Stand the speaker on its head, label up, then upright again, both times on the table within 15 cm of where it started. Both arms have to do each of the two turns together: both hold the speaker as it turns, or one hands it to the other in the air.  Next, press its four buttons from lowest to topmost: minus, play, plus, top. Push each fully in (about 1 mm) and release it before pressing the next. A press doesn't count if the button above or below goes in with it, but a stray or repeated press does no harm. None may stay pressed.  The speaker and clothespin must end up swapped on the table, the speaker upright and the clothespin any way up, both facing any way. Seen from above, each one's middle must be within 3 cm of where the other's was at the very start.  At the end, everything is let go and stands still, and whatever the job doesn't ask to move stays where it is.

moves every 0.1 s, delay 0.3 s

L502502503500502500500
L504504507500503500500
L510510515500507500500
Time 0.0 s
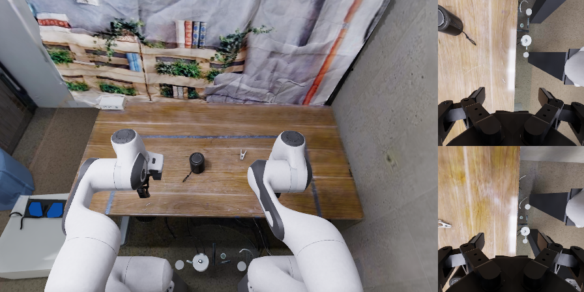C557 R557739358499600500500500400085e559654239 L435739358502600498500498400085e434653241

L514514521500510500500
L517516525500511500500
L516515525500512500500
L516515525500512500500
L516516525500511500500
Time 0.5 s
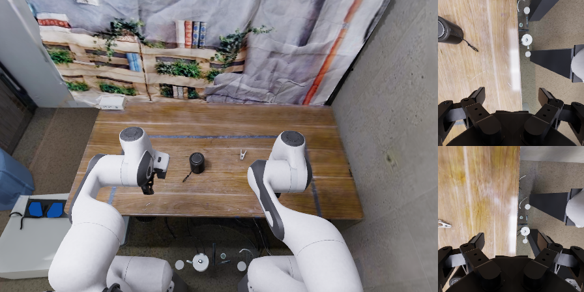C557 R557739358499600500500500400085e559654239 L439744364501600498488498401085e433650249

L516516525501512500500
L516515525501512499500
L516515525500512500500
L517516525500512500500
L517517526500512500500
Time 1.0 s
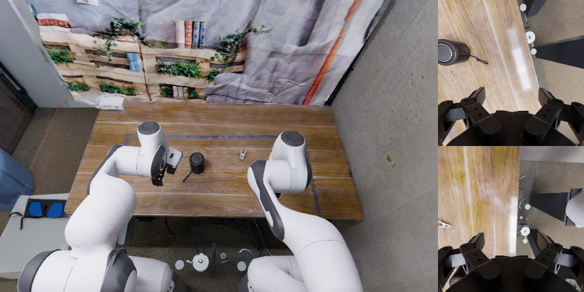C557 R557739358499600500500500400085e559654239 L448752376501600499465499406085e433646266

L516516525500512500500
L515516525500512500500
L516515526500511500500
L516516525500511500500
L516516526500512500500
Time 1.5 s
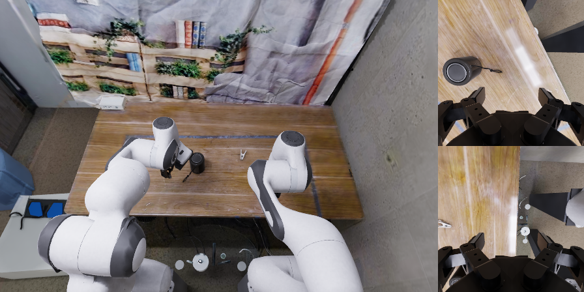C557 R557739358499600500500500400085e559654239 L457760388501600498445499416085e436646283

L516516526501512500500
L516516526500512500500
L515516525500512500500
L516516525500512500500
L509510515501507500500
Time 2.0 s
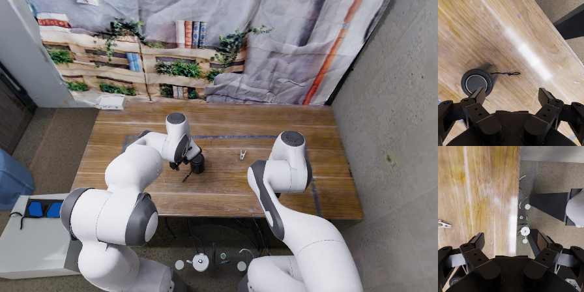C557 R557739358499600500500500400085e559654239 L466769401500600499428500431085e440649300

L508508513500506500500
L507506513500508500500
L509509515500507500500
L507509512500507501500
L505506510500508501500
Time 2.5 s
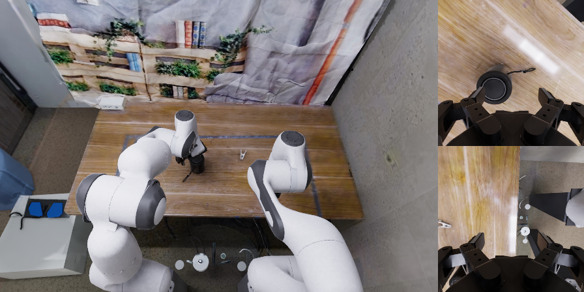C557 R557739358499600500500500400085e559654239 L472775410500600499417500444085e443653310

L505504509500507500500
L503504506500504500500
L502503504500504500500
L503503505500506500500
L504504506500507500500
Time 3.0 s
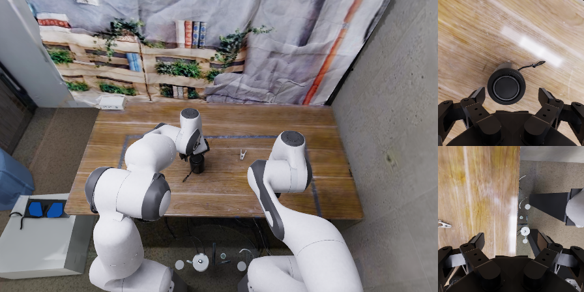C557 R557739358499600500500500400085e559654239 L475778415500600499411500455085e445657316

L502504505500505500500
L501502504500503500500
L501502504500503500500
L501502504
L500502502
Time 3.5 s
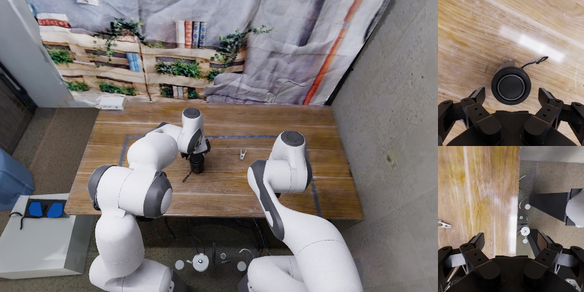C557 R557739358499600500500500400085e559654239 L477780417500600500407500464085e445658319

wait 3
L499503500
L499506500
L500512499
L500516500
L500519500
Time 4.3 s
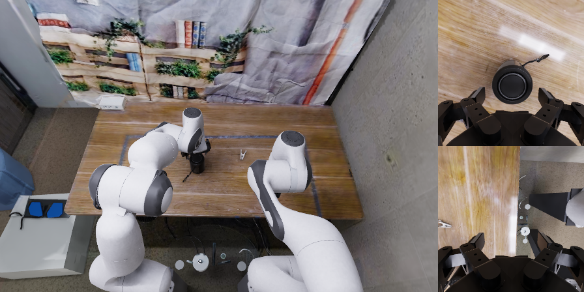C557 R557739358499600500500500400085e559654239 L477781417500600500406500466085e445659320

L499517501
L499510501
L500508501
L500508500
L500509500
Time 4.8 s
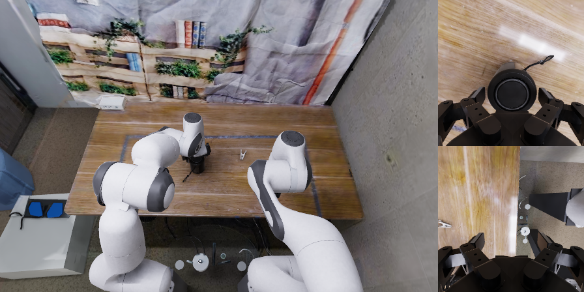C557 R557739358499600500500500400085e559654239 L477789417500600499406500466085e446661323

L500508500
L500506501
L500508500
L500507501
L500505501
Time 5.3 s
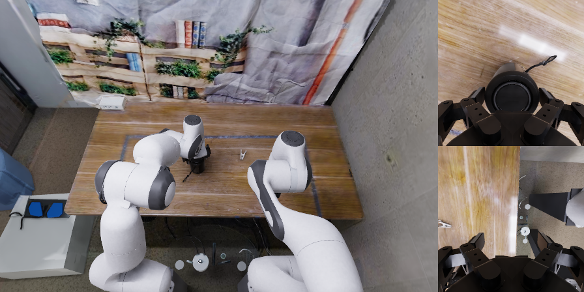C557 R557739358499600500500500400085e559654239 L477792417500600499406500466085e446663325

L499504501
L499503500
L500502501
L500500501
hold
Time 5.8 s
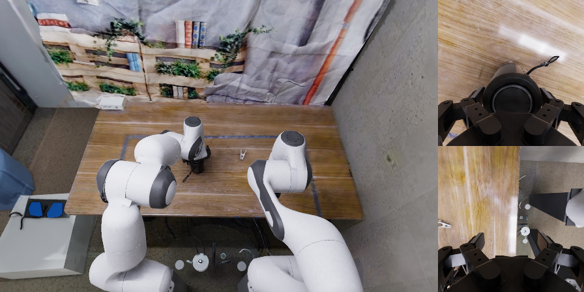C557 R557739358499600500500500400085e559654239 L477795417500600499406500466085e446664326

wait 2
R498502502501499502500 L500501500500500500460
R495503504502498504500 L500500500500500500460
R490508509504495509500 L500500500500500500460
R486511513506494512500 L500500500500500500460
R484514516507493514500 L500493500500500500460
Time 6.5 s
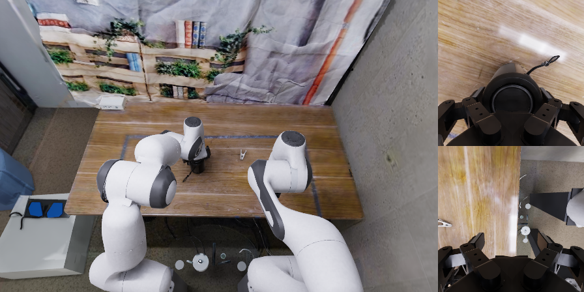C557 R556739358498600501501501400085e560654239 L477795417500600500406500466079e446664326

R483514516507492514500 L500487500500500500460
R482513517507492515500 L501478499499500497490
R483513517507493515500 L502474497499499495490
R483514517508493515500 L504480494497497489490
R482514516508492515500 L505488492495495485490
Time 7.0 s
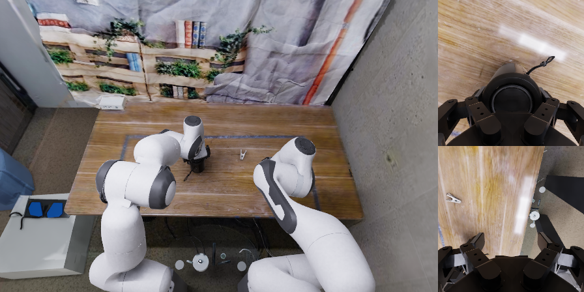C557 R549744365475596511511514402085e566653243 L477792417500600500406500466077e446663325

R483513516507492515500 L506493491494495482490
R483512517507493515500 L506492492495495482490
R483512519508493515500 L508491491495495481490
R483513518508492515500 L508491490494494481490
R484513518507492515500 L507492491494494481490
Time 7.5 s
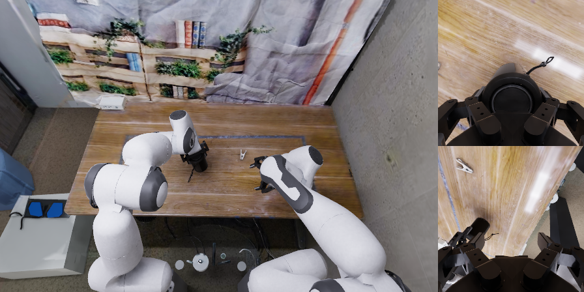C557 R540751373449584518518531407085e575650254 L479785415522597493411517458077e441660322

R484512518507493515500 L508491492495495481490
R483512517508493515500 L509491493495495481490
R483513517508492514500 L508491493495494481490
R484513518507492514500 L507491493495494481490
R484512519507493515500 L507491492495494481490
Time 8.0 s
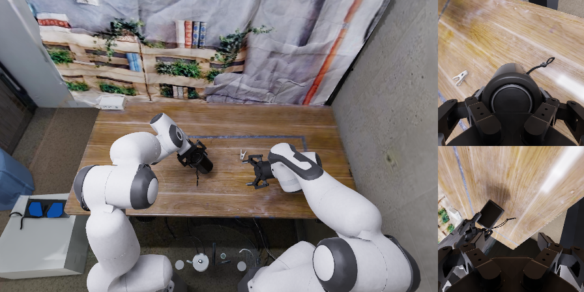C557 R531757381426564520519549415085e578648273 L482781410554583487426539445077e434659322

R484513519508493515500 L507491492495494481490
R485514517508492514500 L507491493495494481490
R485513517508492514500 L507491493495494481490
R486510516507493514500 L507491494496495482490
R493505509504496509500 L504493497498497489490
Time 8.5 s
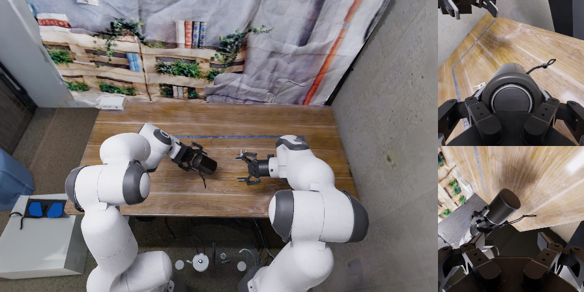C557 R523763389409539516515565426085e559650300 L486777406579560487449553433077e428661324

R494504508504495509500 L504492496497496488490
R492503508506494511500 L506490495496495486490
R494508507504496509500 L504494495497496488490
R495510505504496507500 L502496497498496489490
R493499504505496509500 L506490498497496487490
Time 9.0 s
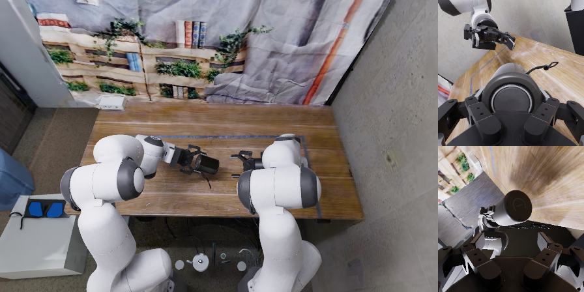C557 R517766395402518509508576435085e543662322 L488774403593536490469558425077e423664327

R497502506504495509500 L505491495497496487490
R499507504502497506500 L502495496497496489490
R497503503502498504500 L504491497497496488490
R497499502502498503500 L504492496498496488490
L502495497498497491490
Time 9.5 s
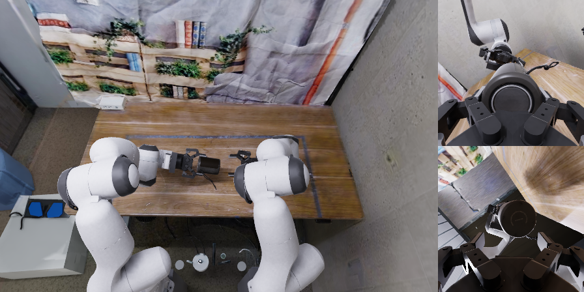C557 R515769398400503502501581441085e541673334 L490772400599516495486557419077e419667330

R501503500 L502494498498497493490
L502494500500499496490
L501496501
L500498501
L500498501
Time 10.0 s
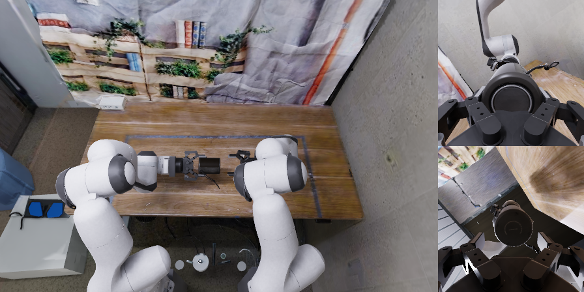C557 R514769398400500500500582443085e542676337 L491770398600501500499554416077e415670332

L500498501
L500497501
L500497501
L500497501
L500497501
L500497501
L500498500
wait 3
R496500500
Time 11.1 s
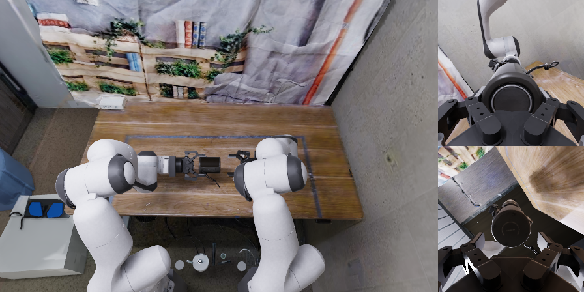C557 R514769398400500500500582443085e541676337 L491769398600500500500555416077e415670332

R492500500
R485500500
R480499501
R478499500
R480499501
R489500501
R491499501
R491498500
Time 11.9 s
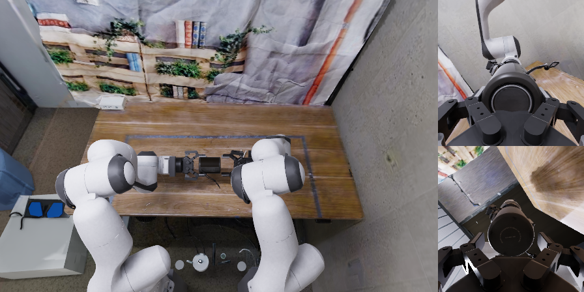C557 R506769398400499499500582443085e539675336 L491769398600500500500555416077e415670332

R489499500
R491500500
R493499501
R493499500
R493499500
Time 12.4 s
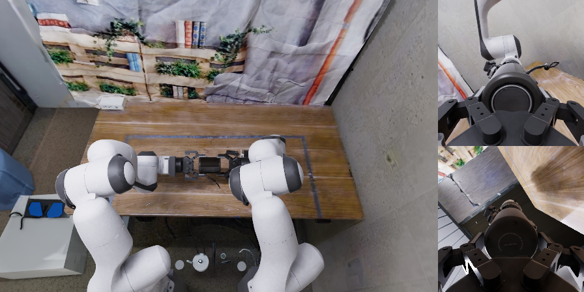C557 R501769398400499499500582443085e538674334 L491769398600500500500555416077e415670332

R493500500
R494499501
R496499500
R498499500
hold
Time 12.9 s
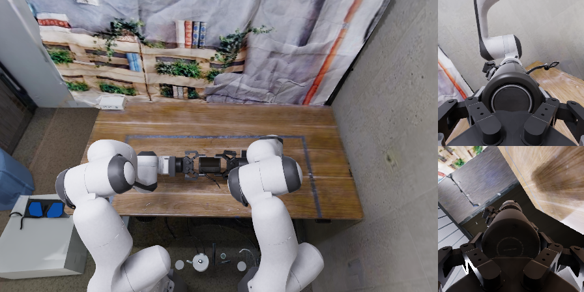C557 R498769398400499499500582443085e537674334 L491769398600500500500555416077e415670332

hold
hold
R499499500499501499460
R499499500500501499460
R499499500500500500460
R500499500500500500460
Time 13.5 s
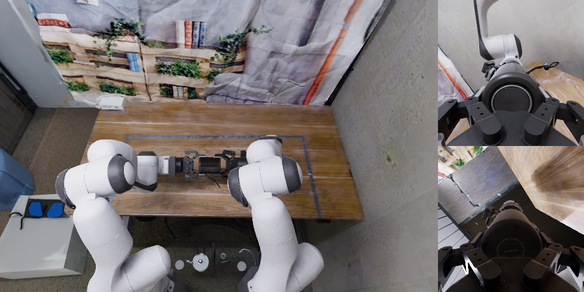C557 R497769398400500500500582443083e537673333 L491769398600500500500555416077e415670332

R500500500500500501460
R500500500500500501460
L500501500500500500514
L500500500500500500508
L497500501500500500508
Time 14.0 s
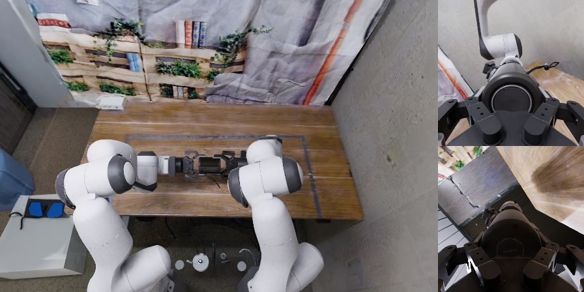C557 R497769398400500500500582442077e537673333 L491769398600500500500555416077e415670332

L494500500
L484500500
L477501499
R500502500500500495490 L473501499
R500504500499501491490 L474501499
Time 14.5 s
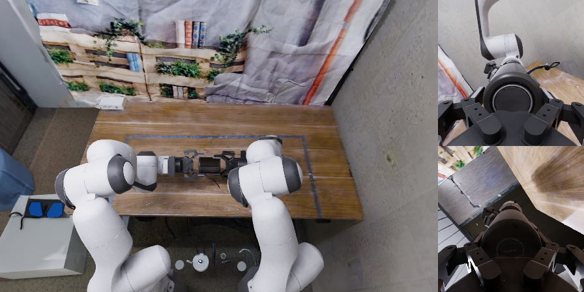C557 R497769398400500501499582443077e537673333 L490769399600500500500555416085e414670331

R500504500498502485490 L480501499
R500504498498503483490 L483501500
R501508498498503480490 L487502499
R500508498497503481490 L488502499
R500508499497503480490 L491502499
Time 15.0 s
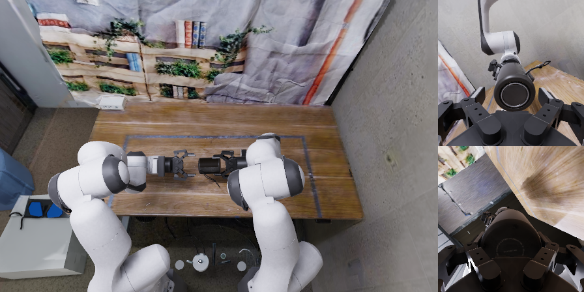C557 R497771399401515502511580441077e536668328 L478769399600500500500555416085e411670330

R501508499498503480490 L493501500
R502508498498503480490 L497502500
R502508498497503481490 L498502500
R503508499497503481490 L499502500
R502507500498502480490
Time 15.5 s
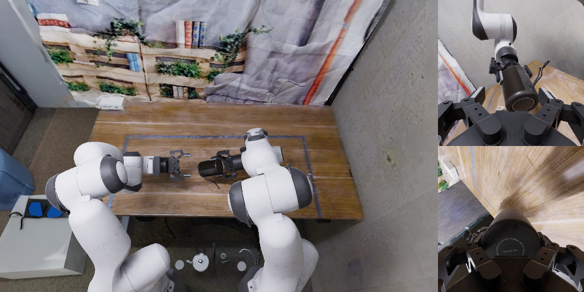C557 R498776399413549505534569436077e536659315 L474769398600500500500555416085e409670330

R502507499498502480490
R502507499498503480490
R503507500498503480490
R503507500498503480490
R503506500498503481490
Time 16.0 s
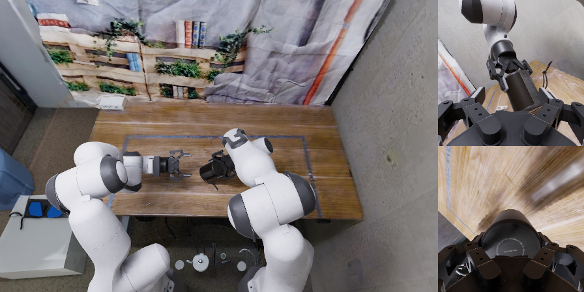C557 R498781398435576505553550431077e535655307 L474769399600500500500555416085e409671330

R504507501498503480490
R504508502498503480490
R502507502498503480490
R503507501498503480490
R504506502498503480490
